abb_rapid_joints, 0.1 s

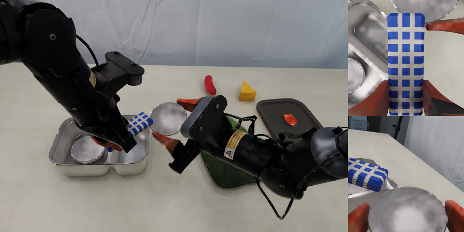R joints 35 104 -30 -19 -59 -9, 317 -5 152, 63 75 -20, 77 -56 30, 77. L joints -37 88 -65 -4 58 12, 260 94 165, 18 -18 -97, -71 -71 0, 33. Camera -7 -6 485, 71 -1 -70, 1 -100 2
T_ROB_R: MoveAbsJ [34.6,103.9,-30.3,-19.1,-59.1,-9.0], vmax, fine, tool0;
T_ROB_R: g_MoveTo 77.5;
T_ROB_L: MoveAbsJ [-36.8,87.6,-65.3,-4.5,58.4,11.9], vmax, fine, tool0;
T_ROB_L: g_MoveTo 33.3;

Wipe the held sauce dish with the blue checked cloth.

T_ROB_R: g_MoveTo 65.2;
T_ROB_L: MoveAbsJ [-36.8,88.0,-64.8,-4.5,57.6,12.1], vmax, fine, tool0;
T_ROB_L: g_MoveTo 19.7;
